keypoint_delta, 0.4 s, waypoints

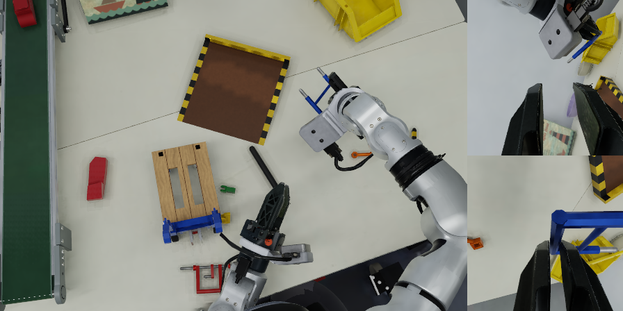R 181 833 397, -6 87 50, -68 -40 62, 8. L 77 797 224, 39 -26 88, 35 93 12, 24. Camera 947, 0 94 34, 100 0 0

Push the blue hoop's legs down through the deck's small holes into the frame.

R500475491462511465481518463 L500500500501504501498496499
